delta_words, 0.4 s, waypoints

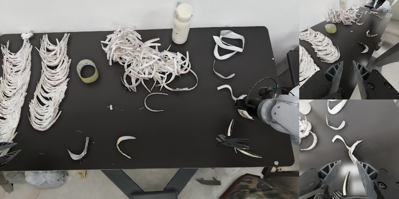R 349 864 276, -13 92 38, 96 22 -19, 38. L -433 787 105, 55 71 44, 63 0 -78, 25. Camera 925, 0 94 33, 100 0 0

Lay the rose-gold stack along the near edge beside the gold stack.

R right 5 down 39 away 25 tipright 1 open 1 L right 0 tipaway 0
